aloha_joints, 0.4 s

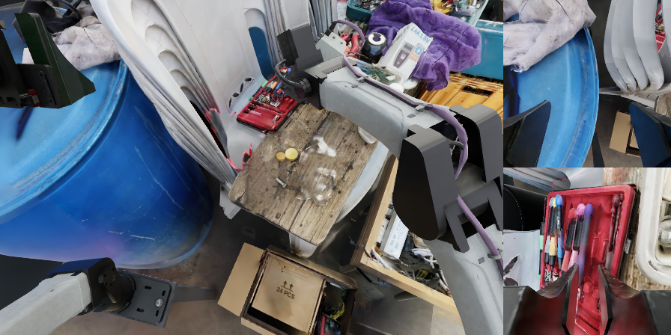R joints 36 149 127 -23 24 54, 551 38 38, 76 6 -64, -28 -87 -41, 21. L joints 17 59 75 -52 13 9, 276 364 305, 82 1 -57, 2 -100 0, 87. Camera 62 0 558, 42 18 -89, 20 -97 -10
[0.294, 1.034, 1.315, -0.910, 0.228, 0.159, 1.00, 0.635, 2.605, 2.223, -0.400, 0.414, 0.945, 0.24]

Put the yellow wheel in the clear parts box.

[0.294, 1.034, 1.315, -0.910, 0.228, 0.159, 1.00, 0.632, 2.340, 1.959, -0.286, 0.217, 0.591, 0.25]
